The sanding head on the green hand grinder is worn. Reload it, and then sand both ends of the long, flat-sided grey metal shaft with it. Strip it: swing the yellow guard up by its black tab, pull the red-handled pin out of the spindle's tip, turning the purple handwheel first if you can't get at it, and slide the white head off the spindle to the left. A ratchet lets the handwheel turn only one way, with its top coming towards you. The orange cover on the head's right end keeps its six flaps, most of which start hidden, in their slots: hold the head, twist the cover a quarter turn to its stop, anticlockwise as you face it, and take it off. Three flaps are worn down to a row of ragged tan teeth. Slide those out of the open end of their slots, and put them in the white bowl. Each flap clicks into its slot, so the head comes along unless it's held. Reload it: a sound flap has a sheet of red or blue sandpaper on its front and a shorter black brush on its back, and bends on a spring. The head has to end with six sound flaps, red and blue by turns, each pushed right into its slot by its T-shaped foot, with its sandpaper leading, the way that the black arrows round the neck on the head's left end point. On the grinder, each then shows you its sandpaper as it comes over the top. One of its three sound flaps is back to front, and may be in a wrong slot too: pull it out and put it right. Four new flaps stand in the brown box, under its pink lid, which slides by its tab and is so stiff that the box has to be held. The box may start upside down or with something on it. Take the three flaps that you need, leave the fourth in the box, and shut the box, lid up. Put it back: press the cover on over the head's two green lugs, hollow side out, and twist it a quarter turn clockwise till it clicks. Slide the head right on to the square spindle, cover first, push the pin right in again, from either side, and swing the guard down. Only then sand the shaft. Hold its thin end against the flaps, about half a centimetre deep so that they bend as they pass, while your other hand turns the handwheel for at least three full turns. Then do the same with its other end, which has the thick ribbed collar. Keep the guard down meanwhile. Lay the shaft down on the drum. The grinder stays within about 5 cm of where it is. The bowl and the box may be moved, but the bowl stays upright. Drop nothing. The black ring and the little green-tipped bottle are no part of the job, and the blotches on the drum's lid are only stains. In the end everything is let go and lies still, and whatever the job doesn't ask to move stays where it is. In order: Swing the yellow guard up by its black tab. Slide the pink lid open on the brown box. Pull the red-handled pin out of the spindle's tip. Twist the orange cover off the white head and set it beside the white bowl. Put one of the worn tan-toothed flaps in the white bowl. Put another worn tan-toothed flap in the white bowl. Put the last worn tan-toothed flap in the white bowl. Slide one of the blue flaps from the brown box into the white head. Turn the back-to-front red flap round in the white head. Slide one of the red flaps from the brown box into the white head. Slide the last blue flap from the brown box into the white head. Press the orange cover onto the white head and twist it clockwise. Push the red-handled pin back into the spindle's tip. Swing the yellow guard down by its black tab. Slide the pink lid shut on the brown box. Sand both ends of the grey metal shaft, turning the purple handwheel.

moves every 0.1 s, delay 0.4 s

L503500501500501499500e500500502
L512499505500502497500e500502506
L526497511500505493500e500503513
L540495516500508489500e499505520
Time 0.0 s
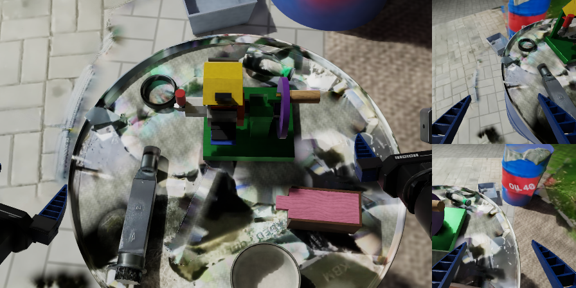C566 R568667328492558581599499511102e585660218 L433668310524556579595501470102e432661200

L552492519500511487500e499505526
L564489519500514485500e500505531
L575485516499517484500e501504537
L583482512497520483500e502503543
L590479505495522484500e503500548
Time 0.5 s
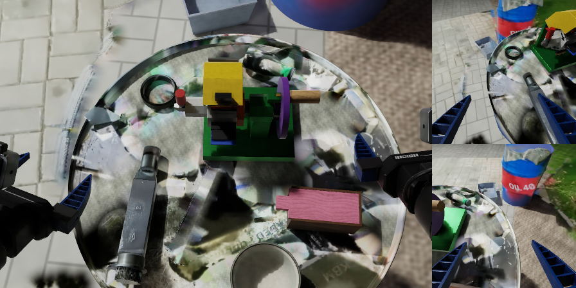C566 R568667328492558581599499511102e585660218 L445667314537552577592490462102e432662206

L593477496493524486500e504497551
L595477486491527489500e506493554
L592480476489528492500e508488556
L587483466488528496500e509483555
L579490458487527502500e511478555
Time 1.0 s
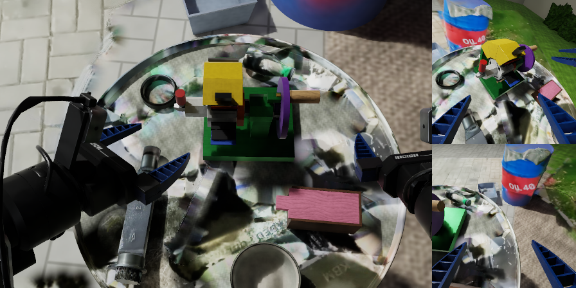C566 R568667328492558581599499511102e585660218 L487658320574539555568462437102e433663226

L567498453487526507500e513473554
L554506452486524512500e514467552
L539515455486521517500e515462549
L525522461488517522500e516458545
L511527470490512525500e517455540
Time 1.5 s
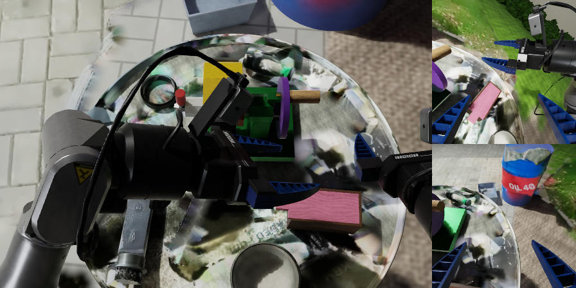C566 R568667328492558581599499511102e585660218 L531651304592539505529440425102e437655254

L499530482492508528500e517452536
L488531496494502530500e517449531
L479527510497497531500e516447525
L471522522500493530500e515447520
L467514533502488528500e514447515
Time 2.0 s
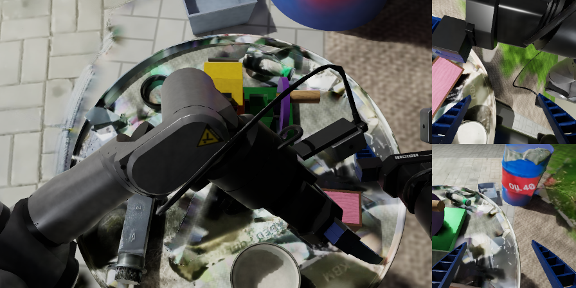C566 R568667328492558581599499511102e585660218 L546661284569564466531432434102e444635276

L464506542505485526500e512448510
L463496549507482524500e512449505
L463487552508480521500e511452502
L464479553510480517500e509455498
L466472552511480514500e508458496
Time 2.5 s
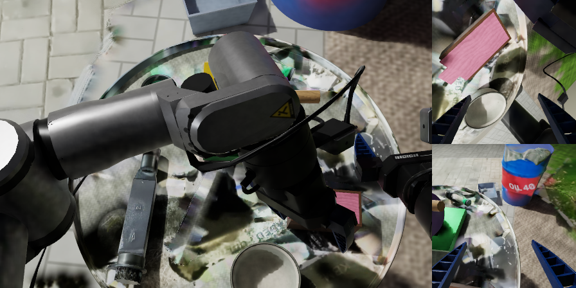C566 R568667328492558581599499511102e585660218 L533672292533589468570454445102e452609287

L469467549511480512500e507461494
L473465543511482509500e507466493
L476465538510484506500e504471492
L480468532509486504500e503476493
L484472524508488503500e503481493
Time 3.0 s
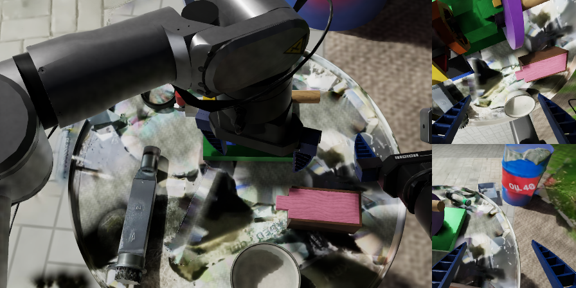C566 R568667328492558581599499511102e585660218 L515663317509599489595488472102e457587288

L489479517506492502500e502486495
L493487510503495501500e502492497
L497495504e502497499
L499498501
hold
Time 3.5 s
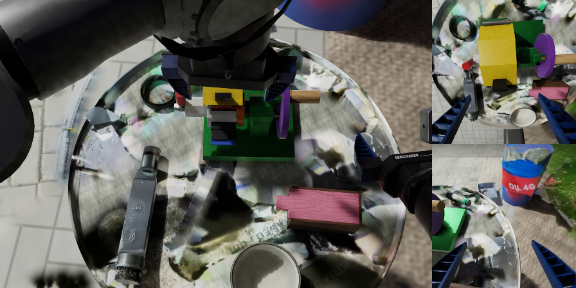C566 R568667328492558581599499511102e585660218 L504648333501600505600499496102e459574284

hold
hold
R499502497500495500500 L501504500500501500460
R499504495499491500500 L501508499500501500460
R504508491499487499474e536484487 L501512499500501500460
R503509490499484498474e542479484 L500513499500501501471
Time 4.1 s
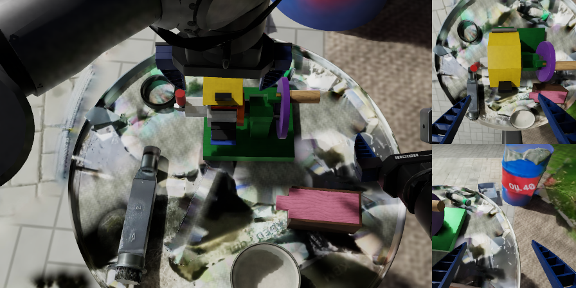C566 R568667328492558581599499511102e586659217 L503646335500600507600500499102e459572284

R507512488498484497485 L499512499500500501484
R504511489499483498500 L500512499500500500495
R505511489499483498500 L499512500
R505511489498484499500 L498512500
R505510490498484499500 L499508500
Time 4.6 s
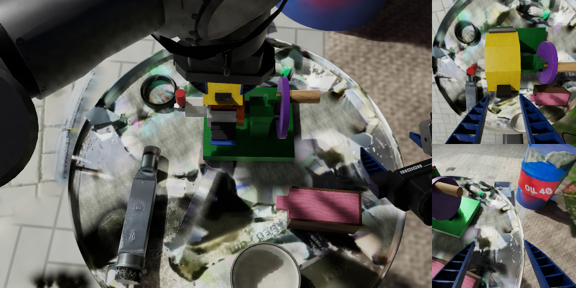C566 R565670324473558577594499534077e598654213 L504650335500600507600500498043e459573284

R504510490498484498500 L499504499
R503510491499484498500 L500502500500500500473
R502509491499483499500 L500501500500500500473
R502509490498483499500 L499501500500500500485
R501509490498483499500 L501501500500500500490
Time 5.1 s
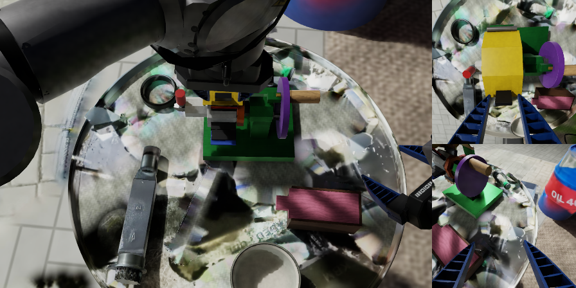C566 R565675318450560563577498563076e610645211 L504654335500600508600500498041e458575285

R501509490499483499500 L501501500500500500490
R501509490499483499500 L501501500500500500490
R500509491498482499500
R499509491498482499500e511482525
R500508491499483500500e512480524 L501498502
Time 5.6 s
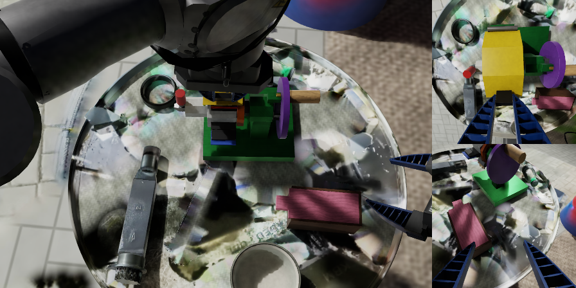C566 R564679312434562543553498585076e615640218 L503654335500600508600500498024e458575285

R503511489498483498500 L501494504502500500490
R501508491498486499500 L501492507503500499490
R499504495499488500500 L501489509504500499490
R499503498499494500500e506486512 L501488510504500499490
Re509483505 L501488510504500499490
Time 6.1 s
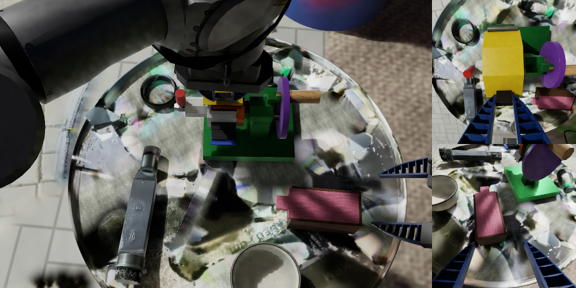C566 R564684306425563518522499598076e618634228 L503654335500600507600501498024e459575285

R504503498 L501489511504500499490
L501489512505500500490
L501489512505500500490
Re507487502 L501490511504500499490
Re508484503 L501491512504500499490
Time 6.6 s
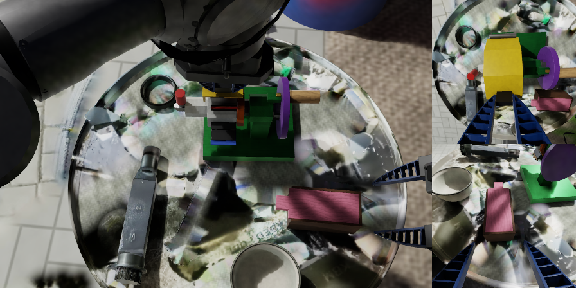C566 R564685304423564506509500600076e620629235 L503651337500599511600500498024e459574284

R503502499 L501491513505500499490
L501491513505500500490
L501492512504500500490
L501493512504500500490
Re504490502 L501493513504500499490
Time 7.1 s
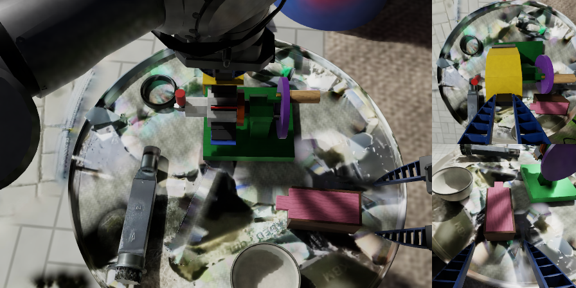C566 R564685304423564506509501600076e622625236 L503647341500599516600500498024e459572284

Re505488503 L501493513504500499490
R502502499 L501494513504500500490
L501495513504500500490
L501495512504500500490
L501496512504500499490
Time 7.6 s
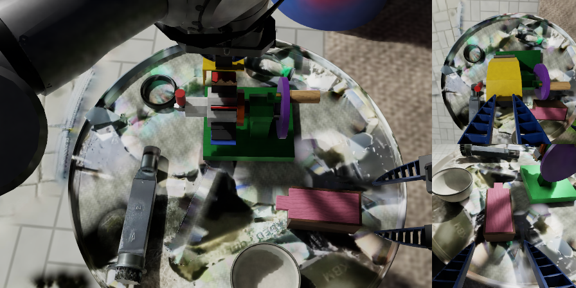C566 R564685304423563507509500600076e622624236 L503644346500598521600500498024e461572283

L501496512504500499490
Re503493502 L501496513504500500490
Re503492502 L501497513504500500490
L501498512503500499490
L502498512503501499490
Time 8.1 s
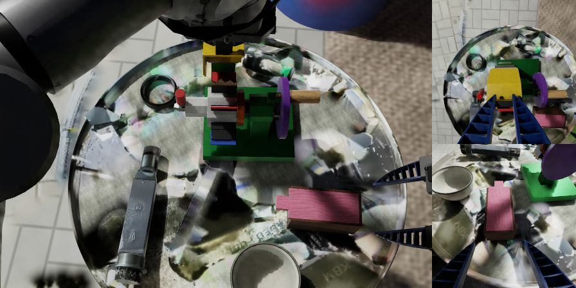C566 R564685304423564506509501600076e623622236 L504642351500597526600500498024e462573283

L501499511503500500490
L501500511503500500490
L501500508
L501501507502500499490
L501501507502500500490e499506502
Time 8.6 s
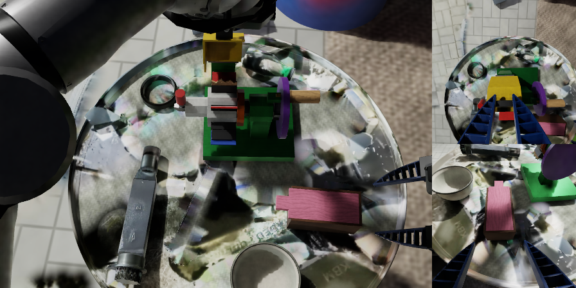C566 R564685304423564506509501600076e624620237 L504640356500595531600500498024e464574283

Re502494502 L501501507502500500490
Re502494502 L502501506
L501501504
L501501501e497500501
hold
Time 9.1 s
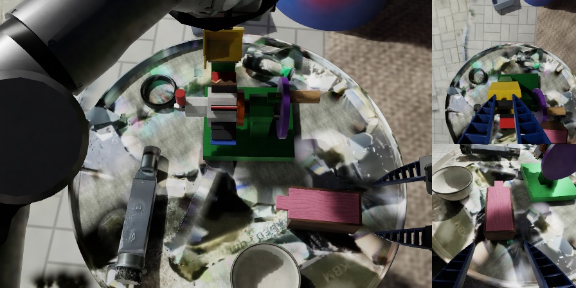C566 R564685304423564506509500600076e624620237 L504640360500594535600501498024e466576284

hold
hold
hold
hold
hold
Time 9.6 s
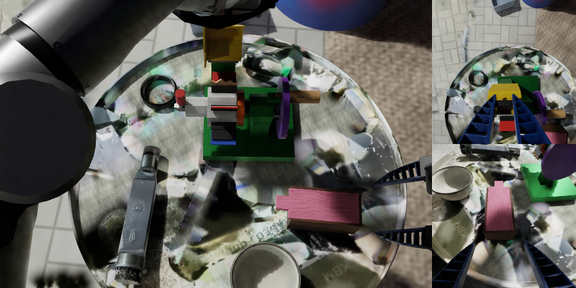C566 R564685304423564506509501600076e624619237 L504640362500594535600501498024e467577284

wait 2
L501501500501500500514
L501501500501500500514
L500501499500501500510
L497499500
L497499500
L498499500
L498499500
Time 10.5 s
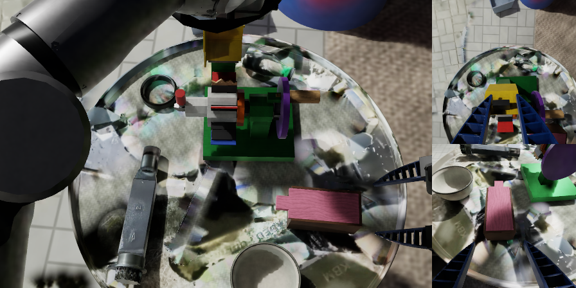C566 R564685304423564506509501600076e624619237 L505641361501593536600500498036e466577284

L498493499
L498487498
L498483498
L498487499
L498488497
L499486494
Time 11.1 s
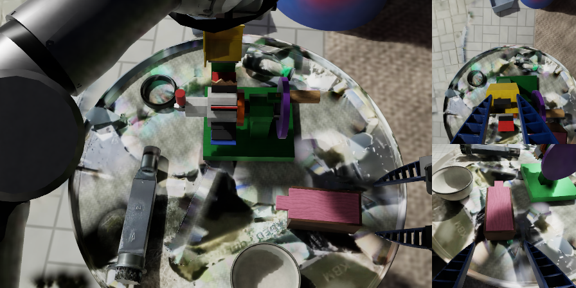C566 R564685304423564506509501600076e624619237 L504640361501593536600500497037e465576284

L499484493
L499489495
L499495498
L499498500
L498497500
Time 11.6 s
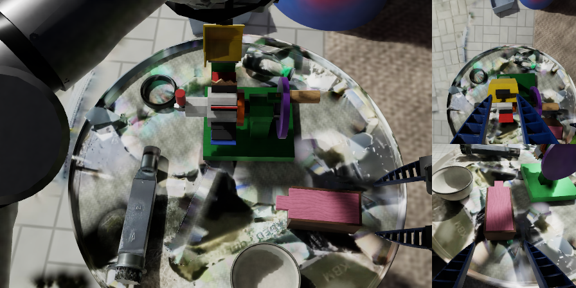C566 R564685304423564506509501600076e624619237 L504634359501593536600500498037e464573283

L498498500
L499498500
L499498500
L499498500
L499498500
L499498500
L499498500
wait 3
L499505502499500500500
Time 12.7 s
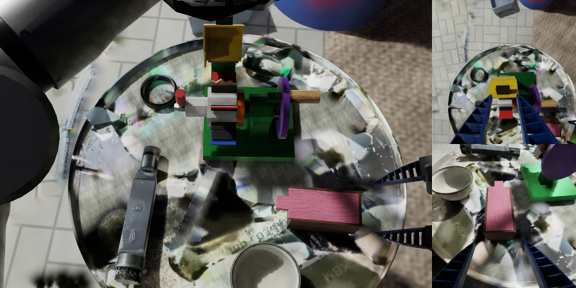C566 R564685304423564506509501600076e624619237 L504632358501593536600500498037e464572283

L498510504
L498514503
L499511502
L499510502499499500500
L499511502
L499511502
L499510502
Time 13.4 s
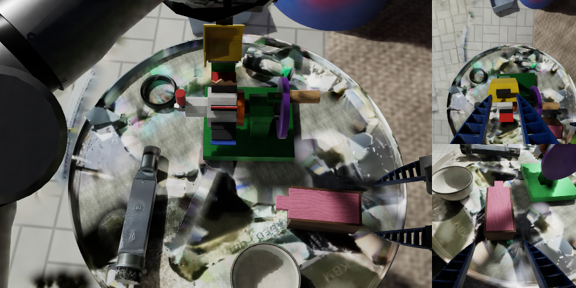C566 R564685304423564506509501600076e624619237 L504635359501593536600499497037e464573283

L499509502
L499506502
L499503501
L499502501
L499502501500500501476
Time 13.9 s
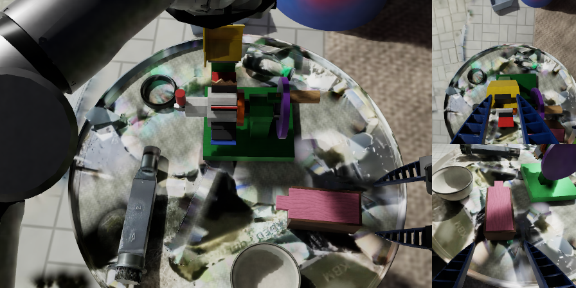C566 R564685304423564506509501600076e624619237 L504639360502594535600499498037e465576284

L499502500500500501476
L499502500500500500487
L500502500500500500490
L500502500500500500490
L500502500500500500490
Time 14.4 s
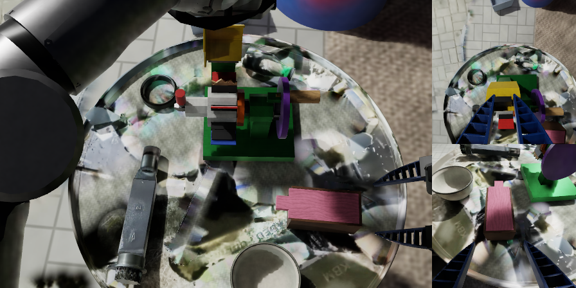C566 R564685304423564506509501600076e624619237 L504640360501594535600500498025e466576284

L500502502
L500502504501500500490
L500502506
L500502506502500500490
L500502504
L500502502
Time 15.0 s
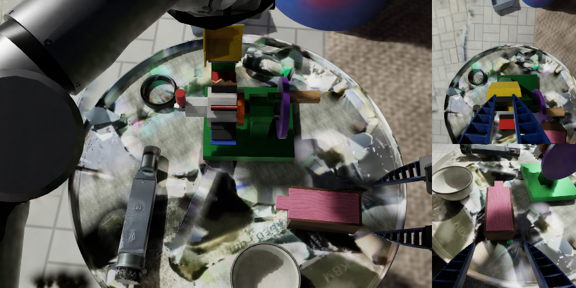C566 R564685304423564506509501600076e624619237 L504640361501594535600500498024e466576284

L500502501
L500502501
L500502501
L500502501
L500502501
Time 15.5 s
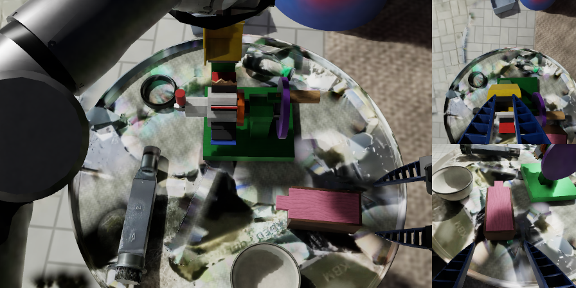C566 R564685304423564506509501600076e624619237 L504640362501593537600500498024e466577284

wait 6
L500502501501500500490
L500502503503500500490
L500502503503500500490
L500502503503500500490
L500502503503500500490
L500502502503501500490
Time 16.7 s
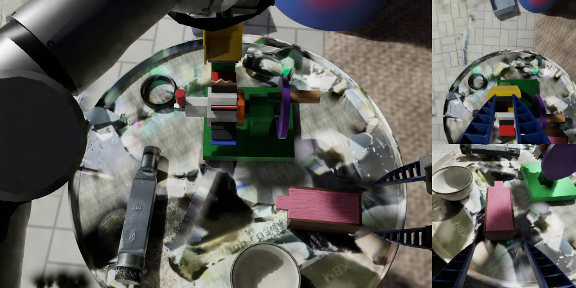C566 R564685304423564506509501600076e624619237 L504640364501592539600500499024e465577284

L500502503503501500490
L500502503503500500490
L500502503504500501490
L500502502503500501490
Le495504502
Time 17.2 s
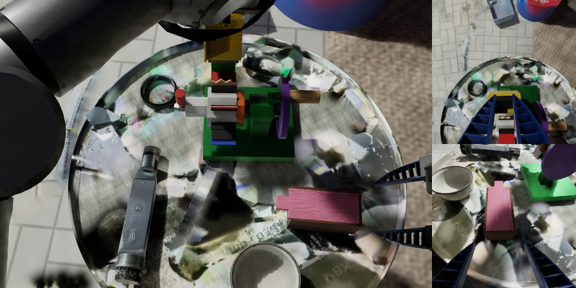C566 R564685304423564506509501600076e624619237 L504640366502589545600499498024e462576284

Le496505502
hold
hold
hold
hold
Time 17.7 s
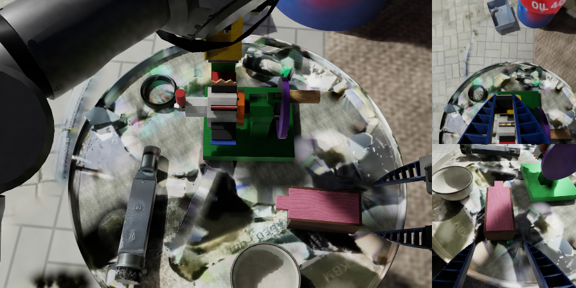C566 R564685304423564506509501600076e624619237 L504641368501587550600500498024e461576285

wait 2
L500501499500500500514
L500501499500500500514
L500498501501500500510
L499496503
L499496503
L499496504
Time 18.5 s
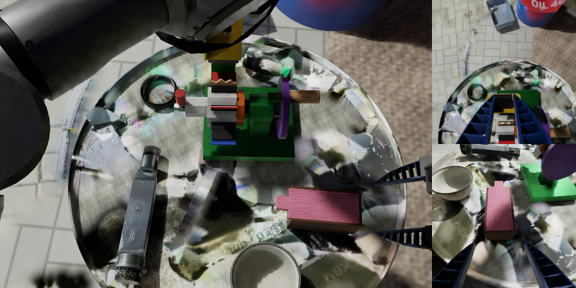C566 R564685304423564506509501600076e624619237 L504642367501587549600500498031e460576285

L499496504
L499490501
L499484499
L499480498
L500482499
L500483497
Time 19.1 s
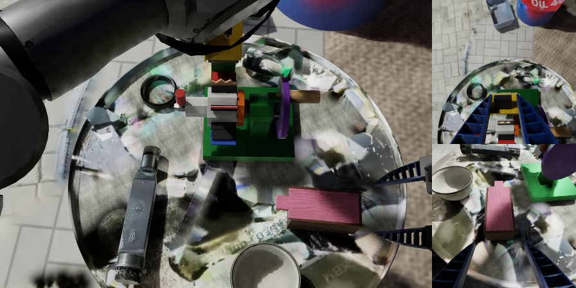C566 R564685304423564506509501600076e624619237 L504642366501587549600500498037e460576285

L500483495
L500482494
L500483495
L501484494
L501486492
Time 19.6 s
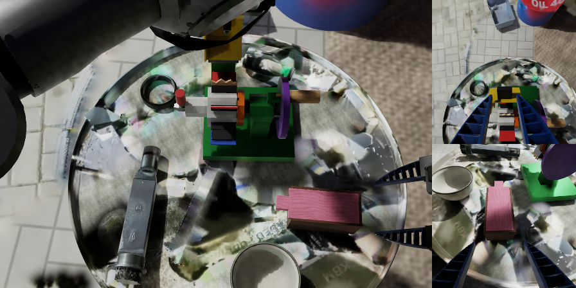C566 R564685304423564506509501600076e624619237 L504636363501587548600500499037e458572284

L500486491e491495498
L500486492e491496498
L500488492501500499505
L500488491501500500505
L500486491
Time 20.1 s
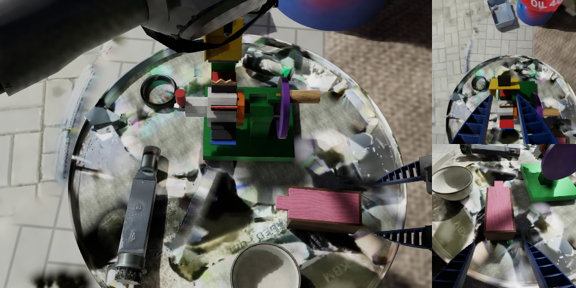C566 R564685304423564506509501600076e624619237 L504631358501587549600500499037e455568282

L501488492
L500491498502517509500
L501493502502535518500
L500494503502539521500
L499496503502538521500
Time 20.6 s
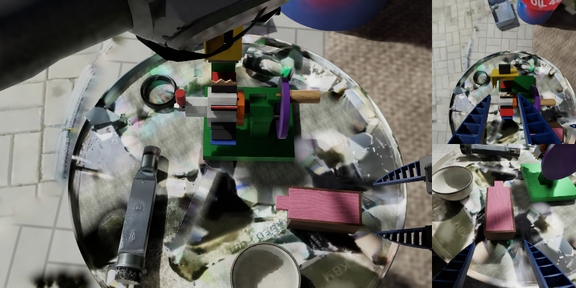C566 R564685304423564506509501600076e624619237 L503627353500588548600500499041e451566281

L500497503502538521500
L500496503502538521500
L500496503502521511500
L500496503502504502500
L500496503
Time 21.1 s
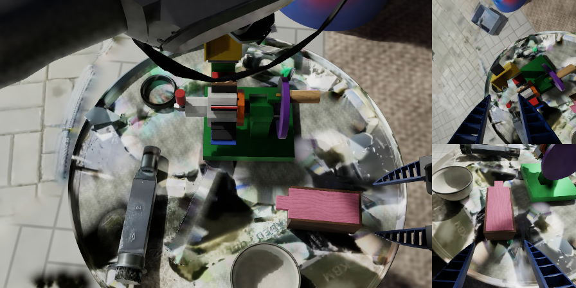C566 R564685304423564506509501600076e624619237 L503626352501588548574532440041e450565280

L500496503
L500496503
L500496503
L500496503
L500496503
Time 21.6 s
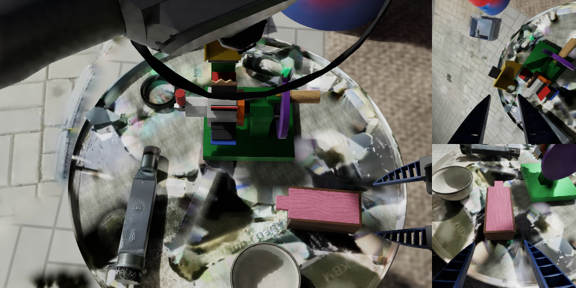C566 R564685304423564506509501600076e624619237 L503627352501587548551541424041e450565281

L500496503
L500496502
L500497501
L500498501
hold
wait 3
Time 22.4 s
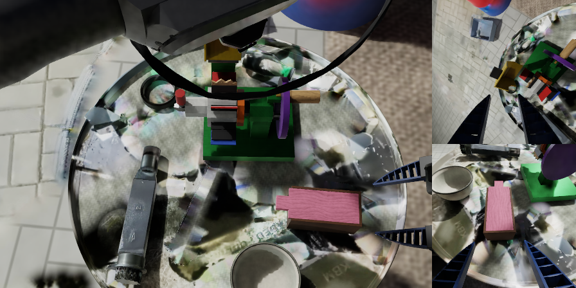C566 R564685304423564506509501600076e624619237 L503626352501587549551542425041e449566281

hold
L504515495497504500500e499506503
L516553476489516500500e493522510
L530595447479530497500e485543517
L537612419474537493500e479557518
L536600403475536488500e477560512
L531571408479529486500e479552506
L519539436486517489500e485534501
L507514473494506495500e493514500
L501502494
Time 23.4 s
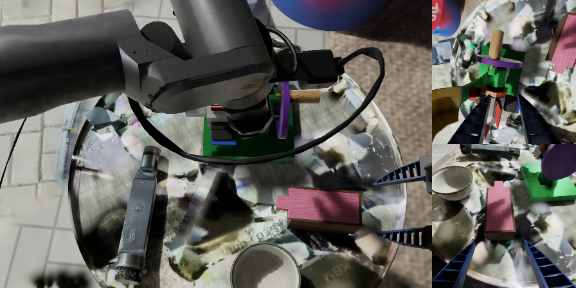C566 R564685304423564506509501600076e624619237 L517661328524595518512516402041e444581286

hold
hold
hold
R495503501 L502506499
R491506501 L502512498
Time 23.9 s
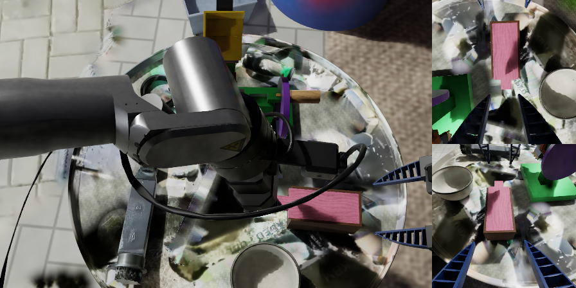C566 R564685304423564506509501600076e624619237 L524676308537593497492500400041e439594287

R487508500501499500500 L502516498
R487509500 L502515498
R486509500 L502513498500500500500
R486509500 L501512499
R487509500 L501513499
R491506500 L501509499
R492505500 L502510499
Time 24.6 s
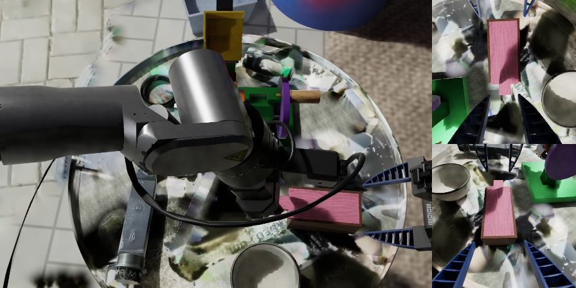C566 R560689304424565507509499600076e623621238 L525681307537593497491500400041e441597288

R491506501 L504513500
R490507500 L504516499
R492505500 L504513499
R495503500 L502508500
R497501500 L500503500
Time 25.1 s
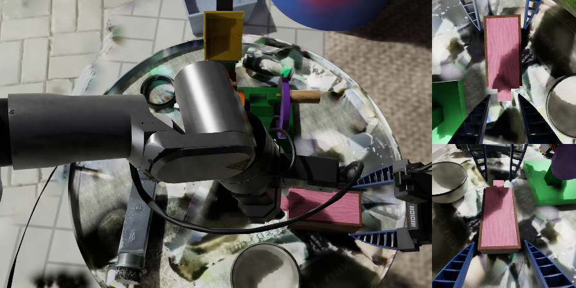C566 R556692305424564507508499600076e621623239 L526686306537593497491500400041e442599288

R498501500500500500469 L499501500500500500460
R499501500500500500469 L500501500500501500460
R498500500500500500482 L500501500500501500474
R498500500500500500488 L500502500500500500479
R498500499500500500488 L500501499500500500479
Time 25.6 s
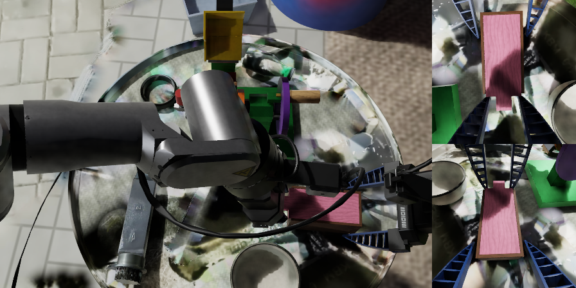C566 R553694305424564507508499600070e620625240 L528690306537593497491500400034e444602288

R499500500500500500488 L500501499500500500479
R497499498500501501490 L494501499500501499490
R495499496500502501490 L488500499500503499490
R496499494500503500490 L485500499499503499490
R497499494500503500490 L485500500499503499490
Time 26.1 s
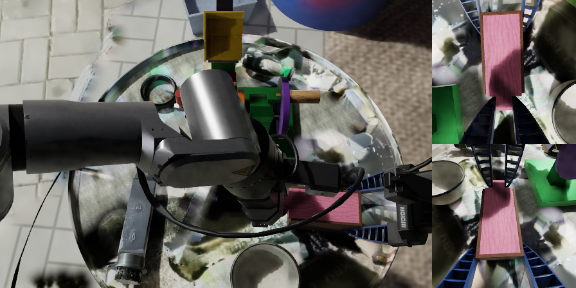C566 R553694305424565507509500600058e621625239 L528690306537593497491500400022e443602288

R497500494500503500490 L484501500499503499490
R496500494500503500490 L485501500500503499490
R496500494500503500490 L485501500500502499490
R496500494500503500490 L485501500499503499490
R497500494500503500490 L485501501499503499490
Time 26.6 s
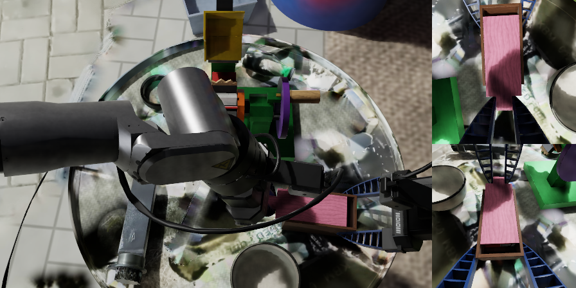C566 R551694303424564510513500599058e622624236 L522689306539592494485500401022e438602287

R497500495500503499490 L485501502500503499490
R497500495500503499490 L487501501
R497501494500503500490 L487501501499502499490
R497502494500503500490 L485502502499503499490
R497501494500503500490 L484502503499503499490
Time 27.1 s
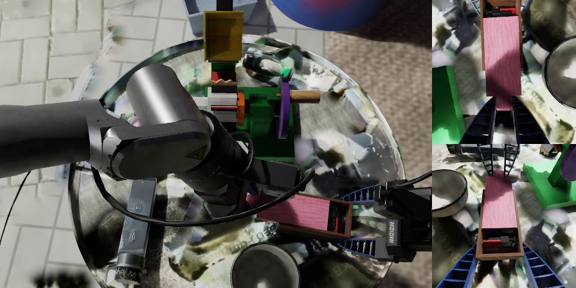C566 R549694300425564515519500598058e624623233 L515689307541591492479500402022e431603285

R497501494500503500490 L484501502499502499490
R497501495 L488501502499501499490
R497501495500502500490 L489501502499502499490
R497501495500503500490 L488501503
R498501494499503500490 L487502503500502500490
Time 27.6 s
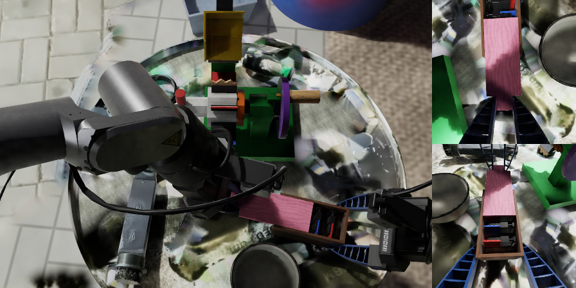C566 R547694298426564519524499597058e625621229 L508689307543590489474500403022e426604283

R498501495499503500490 L488501503500502500490
R498501496 L490501503499502500490
R498501497500502499490 L491501503
R499501498 L494501502
R500501497e500503494 L494501501500501499490
